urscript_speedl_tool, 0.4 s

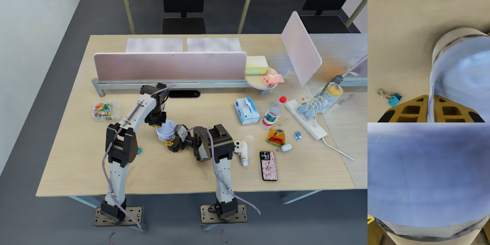R -53 961 502, -87 25 42, 43 -1 90, 88. L -126 870 516, -4 100 -1, 99 4 -11, 3. Camera 979, 1 85 52, 100 -1 0

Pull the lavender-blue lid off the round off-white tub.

speedl(in_tool([0.043, 0.000, -0.012, 0.01, 0.00, 0.01]), a=5) # right
rq_move(0) # right
speedl(in_tool([0.001, 0.000, 0.000, 0.00, 0.00, 0.00]), a=5) # left
rq_move(255) # left
